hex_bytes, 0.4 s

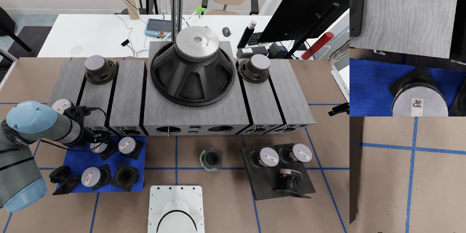R 817 624 284, 3 100 0, 100 -3 7, 88. L -340 615 130, 0 100 0, 98 0 18, 87. Camera 811, 1 92 39, 100 -1 0

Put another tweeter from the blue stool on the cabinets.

8008008008008008000008047FE814800800800000
